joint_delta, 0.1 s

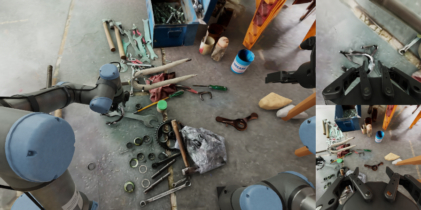R joints -73 -53 -113 -76 82 16, 370 -447 389, 48 0 -88, -1 -100 -1, 87. L joints -101 -110 -117 -44 90 -54, 474 156 -9, -1 0 -100, 67 -74 0, 42. Camera 12 -6 880, 47 -4 -88, -2 -100 4

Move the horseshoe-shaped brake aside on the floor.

L500499497503500500499
